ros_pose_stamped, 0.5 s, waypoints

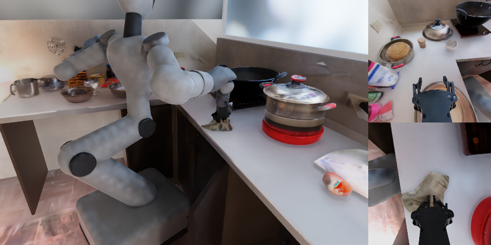R 280 -316 28, 34 32 -89, 89 -42 19, 10. L 254 445 191, 76 -26 -60, -34 -94 -2, 70. Camera -516 -1011 501, 57 71 -42, 78 -63 0
right_pose: {position: {x: 0.2801, y: -0.3163, z: 0.0277}, orientation: {x: -0.809, y: -0.537, z: -0.237, w: 0.039}}
right_gripper: {position: 0.0095}
left_pose: {position: {x: 0.2538, y: 0.4453, z: 0.1914}, orientation: {x: 0.879, y: -0.160, z: 0.444, w: 0.069}}
left_gripper: {position: 0.0704}

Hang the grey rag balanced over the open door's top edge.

right_pose: {position: {x: 0.2343, y: -0.3243, z: 0.1421}, orientation: {x: -0.811, y: -0.500, z: -0.279, w: 0.122}}
right_gripper: {position: 0.0000}
